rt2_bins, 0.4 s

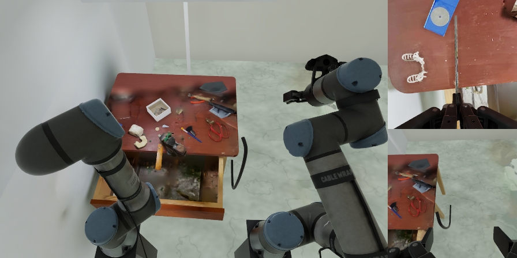R 374 -368 439, 50 0 -87, -2 -100 -2, 88. L 404 451 9, 0 0 -100, -15 -99 0, 3. Camera -171 -31 1068, 56 3 -83, 3 -100 -2

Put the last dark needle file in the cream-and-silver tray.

0 128 128 128 128 128 128 0 126 127 150 131 128 129 255
